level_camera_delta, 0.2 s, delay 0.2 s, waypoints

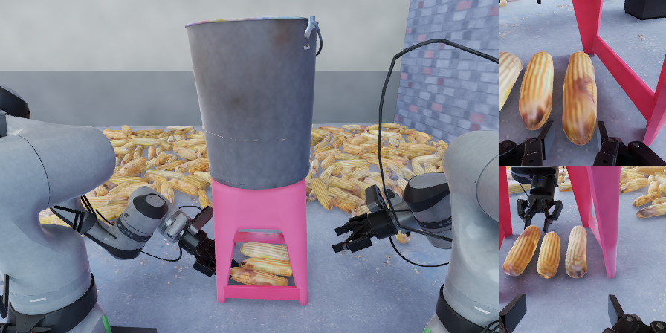R 246 515 826, -81 53 25, 30 0 95, 88. L -50 591 788, 79 54 -29, -35 0 -94, 52. Camera 617, 0 33 94, 100 0 0

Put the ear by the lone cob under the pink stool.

R499500501500500500500 L400460510500514499536
